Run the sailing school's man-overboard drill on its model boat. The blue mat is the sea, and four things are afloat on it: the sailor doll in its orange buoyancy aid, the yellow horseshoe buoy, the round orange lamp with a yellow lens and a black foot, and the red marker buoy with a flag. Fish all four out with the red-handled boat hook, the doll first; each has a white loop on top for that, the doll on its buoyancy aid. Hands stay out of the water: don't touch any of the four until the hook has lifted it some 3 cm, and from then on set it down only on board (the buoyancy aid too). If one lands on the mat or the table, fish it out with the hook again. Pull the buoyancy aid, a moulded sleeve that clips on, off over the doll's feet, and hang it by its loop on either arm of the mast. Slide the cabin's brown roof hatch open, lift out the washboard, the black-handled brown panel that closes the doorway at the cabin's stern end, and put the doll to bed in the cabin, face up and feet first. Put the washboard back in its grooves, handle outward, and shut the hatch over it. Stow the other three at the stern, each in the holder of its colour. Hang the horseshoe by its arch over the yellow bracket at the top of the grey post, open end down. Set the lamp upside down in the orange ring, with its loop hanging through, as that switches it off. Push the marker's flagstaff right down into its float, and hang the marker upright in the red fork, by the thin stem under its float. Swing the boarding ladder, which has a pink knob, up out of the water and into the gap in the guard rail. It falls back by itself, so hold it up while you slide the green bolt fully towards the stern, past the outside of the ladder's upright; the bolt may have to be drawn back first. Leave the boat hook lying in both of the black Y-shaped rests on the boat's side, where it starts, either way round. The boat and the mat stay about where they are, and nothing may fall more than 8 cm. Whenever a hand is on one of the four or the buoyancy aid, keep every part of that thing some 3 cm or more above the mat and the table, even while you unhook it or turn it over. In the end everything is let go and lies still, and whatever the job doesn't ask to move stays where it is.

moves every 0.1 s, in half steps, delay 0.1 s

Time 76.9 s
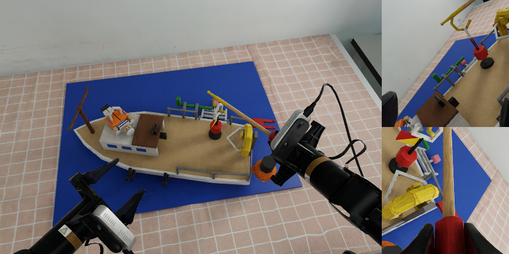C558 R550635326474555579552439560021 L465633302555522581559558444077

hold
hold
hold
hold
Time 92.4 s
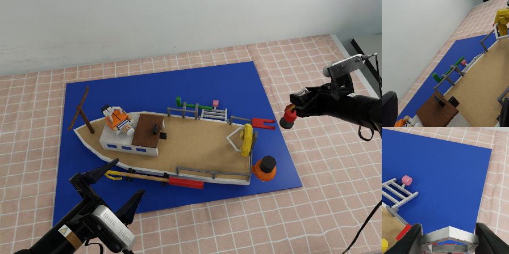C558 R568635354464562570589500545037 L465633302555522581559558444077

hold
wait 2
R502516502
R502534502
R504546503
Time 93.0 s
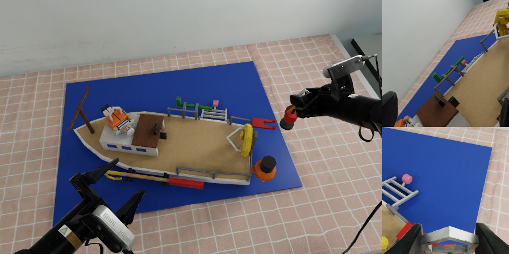C558 R568638354464563569589501546037 L465633302555522581559558444077

R505548507500502500490
R500532512
R493518513
R479506512
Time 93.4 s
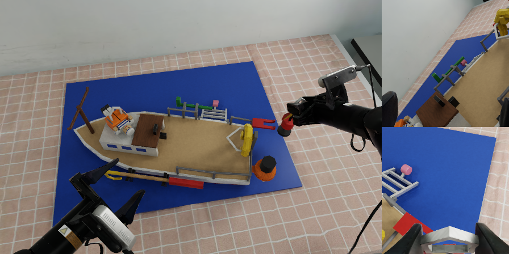C558 R568643354464563569589501545037 L465633302555522581559558444077

R469502512
R463502511
R465502514
R467502514
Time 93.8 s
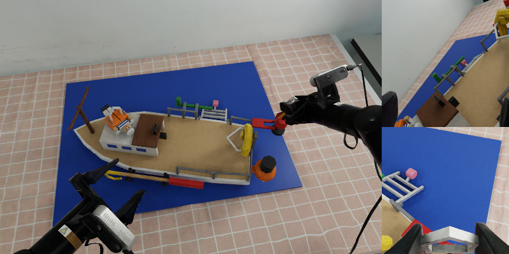C558 R562643354464563569589501546037 L465633302555522581559558444077

R469500514
R467498514
R467500512
R469502510
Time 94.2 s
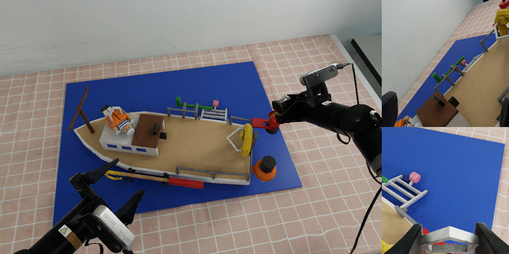C558 R558643356466563570589499545037 L465633302555522581559558444077

R474504507
R482506507
R489508506
R491512504
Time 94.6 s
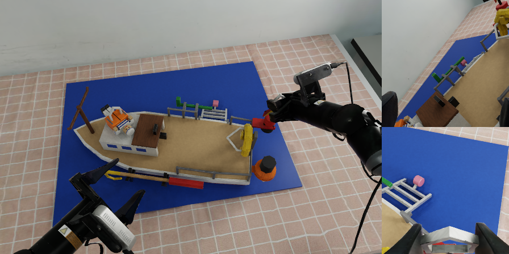C558 R556643356466563570589499545037 L465633302555522581559558444077

R491518504
R493524505
R493530505
R495532503
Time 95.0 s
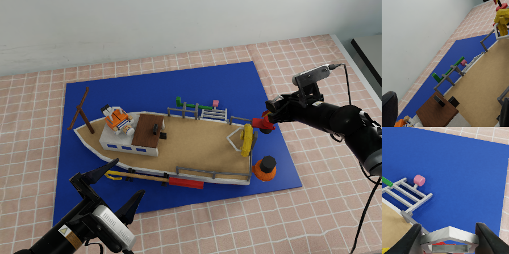C558 R556645356465563570590500544037 L465633302555522581559558444077

R495532503
R495532503
R495532505
R497530506
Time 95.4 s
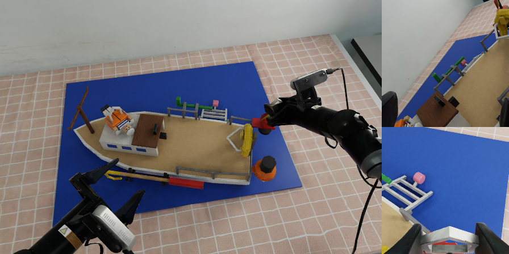C558 R555648356465562570589500545037 L465633302555522581559558444077

R497528504
R497530504
R497528504
R497526504
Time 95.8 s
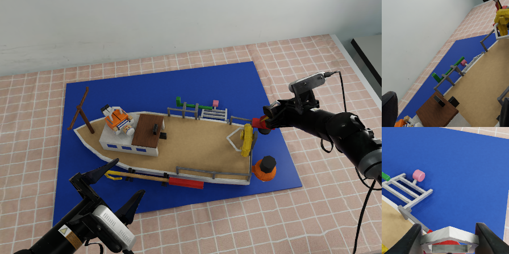C558 R555651356465562570589500545037 L465633302555522581559558444077

R497520504
R497516504
R498514502
R500514502
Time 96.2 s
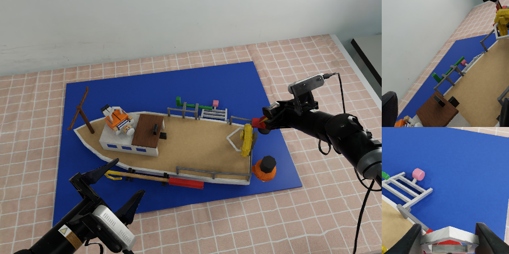C558 R555651356465562570589500545037 L465633302555522581559558444077

R500514502
R500512500
R500512500
R500512498
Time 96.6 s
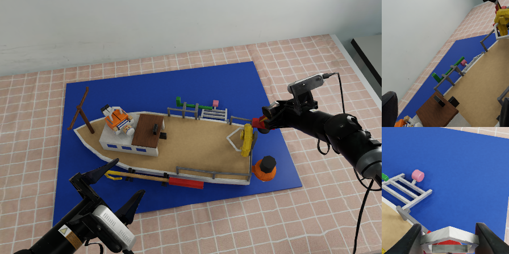C558 R555651357465562571590500544037 L465633302555522581559558444077

R500510498
R500510500
R500510500
R500510498
R500510498
R500510498
R500510498
R500510500
R500510498
R500510498
R500508498
R500506498
R502502498
R502498498
R502496500
R502496498
R500496498500498500520
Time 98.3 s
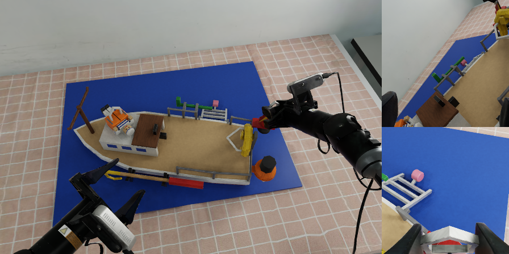C558 R555651357465562570590500544037 L465633302555522581559558444077

R498496498500498500520
R498496498500498500517
R498484500
R498476500
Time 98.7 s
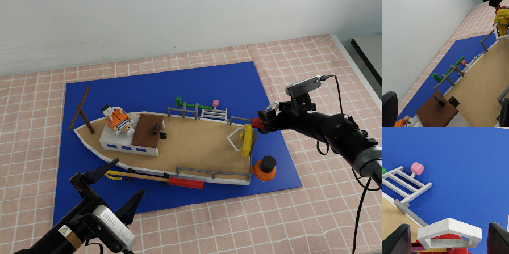C558 R555654356466564569590501544056 L465633302555522581559558444077

R498476500
R500478500
R503474496
R508476489
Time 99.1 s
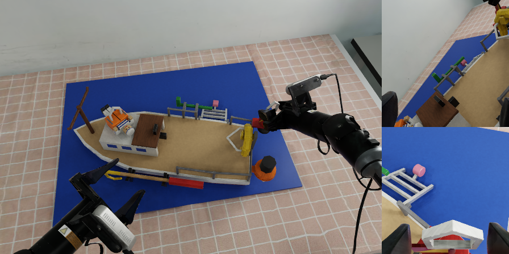C558 R555651356465563569589500545056 L465633302555522581559558444077

R515466476
R519458463
R502450458498496500500
R484446458498492500500
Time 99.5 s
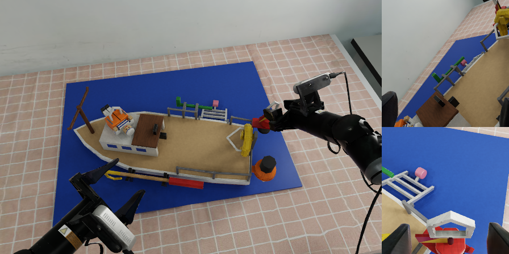C558 R557645351464562569589500546056 L465633302555522581559558444077

R441450468496484499500
R406454478496478499500
R368466485492472500494
R351480492490472498494
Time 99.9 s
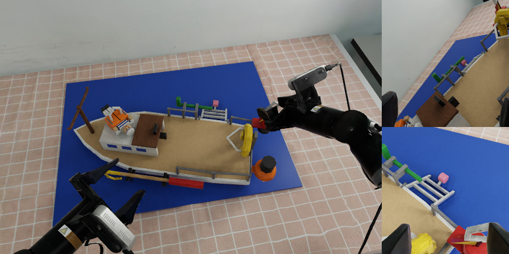C558 R544636347457563564583500556053 L465633302555522581559558444077

R340498494486474497494
R338510493487476495500
R341520492487482493500
R341526492487484491500
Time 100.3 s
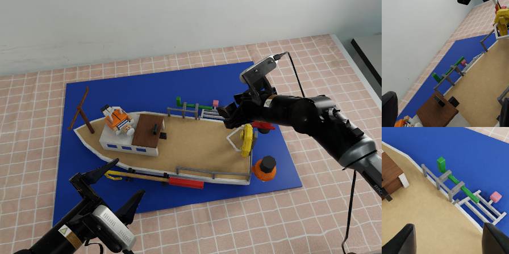C558 R517636346449568553574503568048 L465633302555522581559558444077

R341536490489488492500
R343544488491492492500
R346552485493494493500
R348558483495498493500
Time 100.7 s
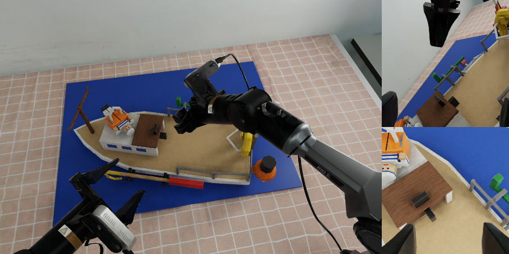C558 R491642344450573546569503572048 L465633302555522581559558444077

R361560481497500493500
R373560482
R407550486
R432538491
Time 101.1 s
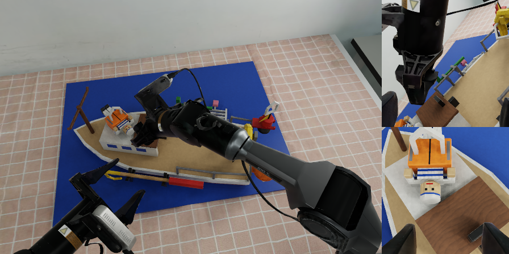C558 R470651340452576544569502573048 L465633302555522581559558444077

R466520498
R484508501
R494504501
R494504499
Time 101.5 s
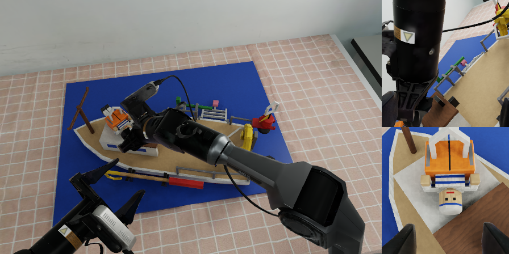C558 R466653340452576545569501572048 L465633302555522581559558444077

R494504499
R496504499
R496504499
R496502499
hold
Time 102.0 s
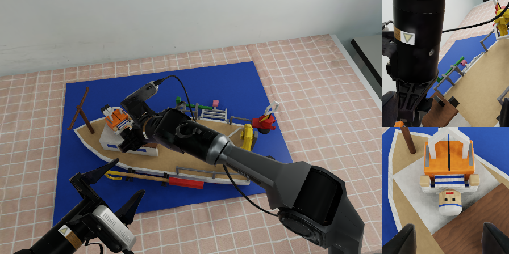C558 R466654340453576545569501572048 L465633302555522581559558444077

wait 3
R497504504
R495508507
R487518514500500498500
R482524521
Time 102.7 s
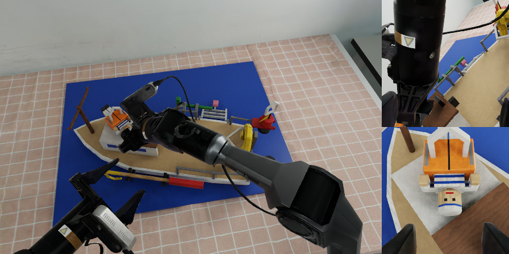C558 R464656341453576545569501572048 L465633302555522581559558444077

R479530524
R479530523
R486522520
R488516518
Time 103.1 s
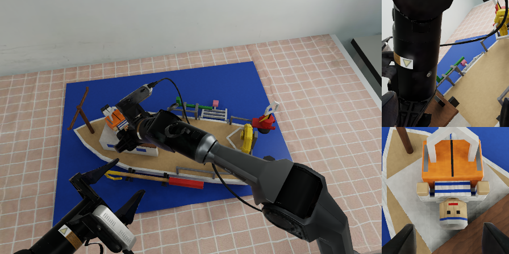C558 R462661344454577544569500572048 L465633302555522581559558444077

R491512517
R491510517
R493506513
R494506511
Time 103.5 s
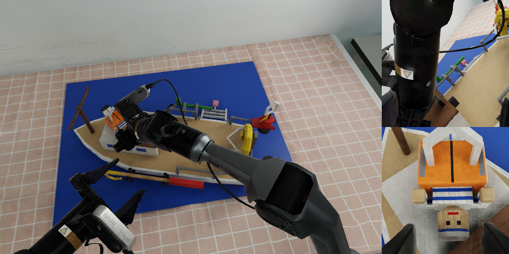C558 R460663345454577544569500572048 L465633302555522581559558444077

R493506513
R491508513
R494506511
R496506509
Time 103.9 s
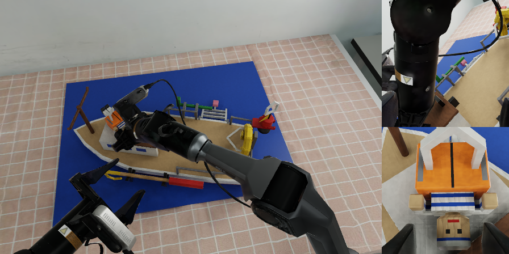C558 R459665346454577544569500572048 L465633302555522581559558444077

R497502507
R498498508
R499496506
R501496506
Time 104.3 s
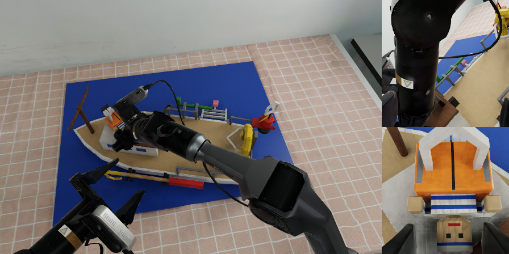C558 R458665347454577544569500572048 L465633302555522581559558444077

R501496506502500502460
R501496506502500502460
R501498504502500502467
R500500500500500500477
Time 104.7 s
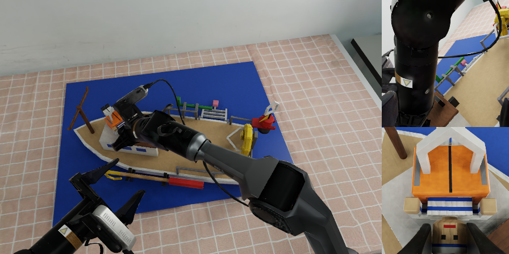C558 R458665347453576545569500572024 L465633302555522581559558444077

R500500500500500500477
R500500500500500500477
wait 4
R500492500
R500484498
R502466498
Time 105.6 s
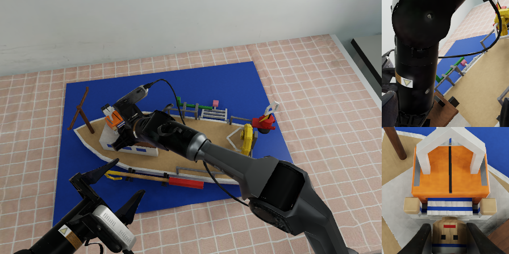C558 R458665348453576545569500572024 L465633302555522581559558444077

R505452497500498498490
R517440495503492494490
R530436492506486491490
R551440489512474482490
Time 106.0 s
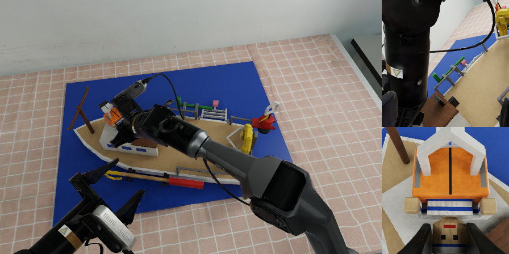C558 R461657347454577544565496576024 L465633302555522581559558444077

R563446488517464477490
R576460484520456471490
R581468481520454469490
R583472479522452470490
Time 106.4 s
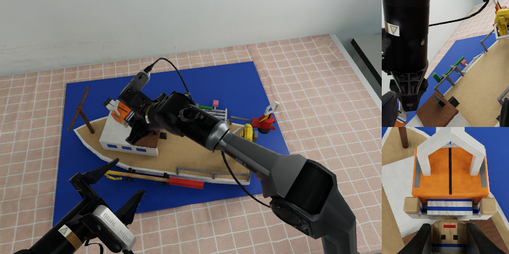C558 R471650347454578542547481586024 L465633302555522581559558444077

R584470477522452472490
R584470477523450474490
R584470475525450474490
R585470473525450476490
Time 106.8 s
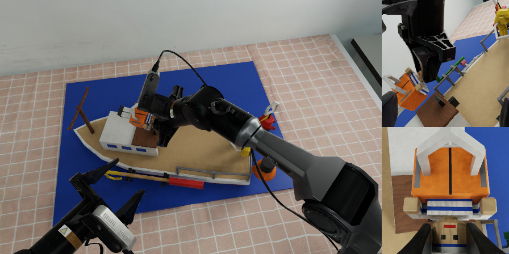C558 R486645345455580539513462592024 L465633302555522581559558444077

R583470473527450477490
R583472473528450479490 L512498512500506500500
R583474471529450477490 L522498525498512500500
R576476474528454481490 L546492556500524500500
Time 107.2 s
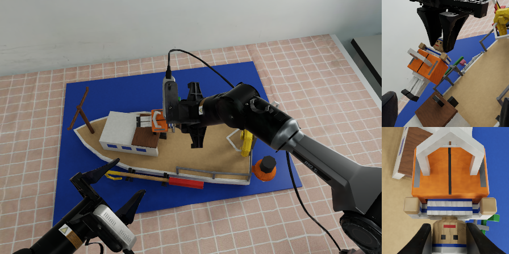C558 R500639343453579539483448584024 L467634305558523578557557441077

R568476474526458483490 L566486580502536500500
R551482477519470487490 L582486593504544501500
R536488481512478490490 L586488594506546499500
R519494485505488495490 L572490571508538500500
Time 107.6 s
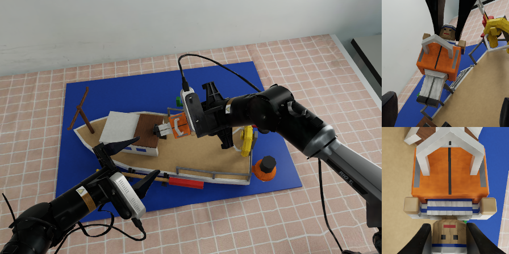C558 R507636341452578541466441573024 L477634320571524566546555431077

R510500488500494498490 L555492551508530500500
R504502489 L534494523506518499500
R502502490 L521494508504512501500
R500498492 L513494498504506501500
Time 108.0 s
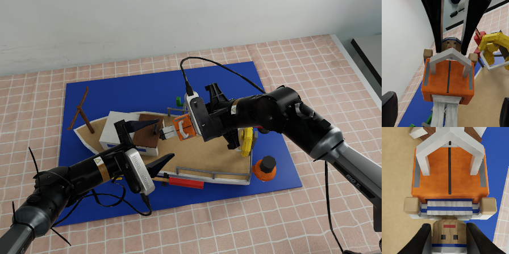C558 R508636341452578540463440571024 L483634327578522558538556427077

R500498492 L509492498
R499498494 L509492498
R501500494 L509492498
R501502496 L506494499
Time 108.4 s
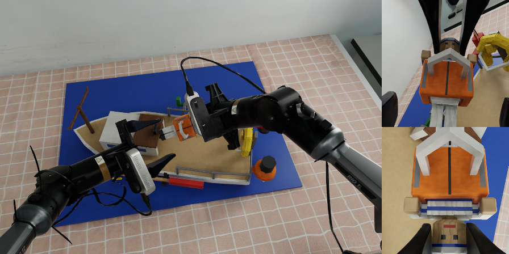C558 R508635340451578540463440571024 L483634327579522557537557427077

L504496499
hold
hold
hold
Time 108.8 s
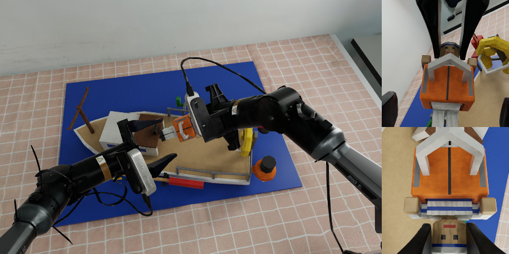C558 R508635340451578540464441572024 L484633327579522557537558427077

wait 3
L503502507500500502500
L508504512499500504500
L518510524498500508500
L527518532498498512500
L517518526498496510500
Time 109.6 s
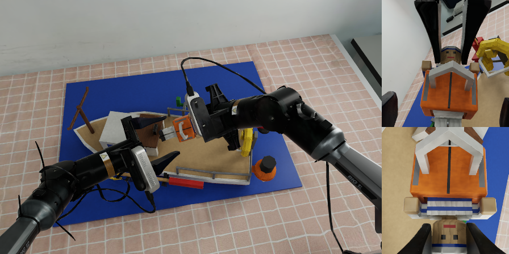C558 R508635340451578540464441572024 L488633330579524556534559427077

L516520523497496506500
L514518523
L515516525499498504500
L512512523
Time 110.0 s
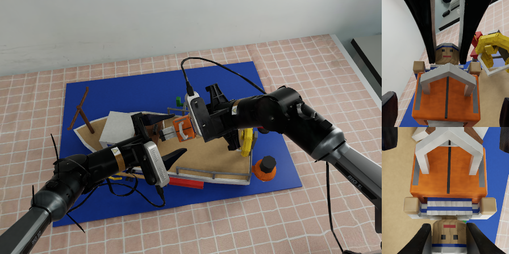C558 R508635340451578540464441572024 L491636332579526555532560426077

L508508520
L507508518
L507508518
L507508518
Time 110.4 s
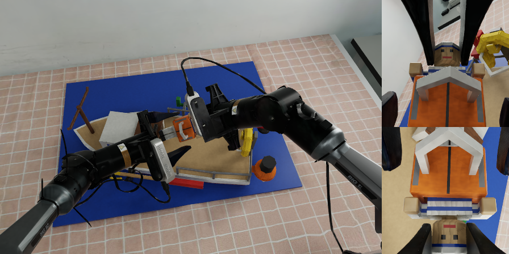C558 R508635340451578540464441572024 L493637334579526555531560426077

L505508517
L503506515
L500504510
L498504508
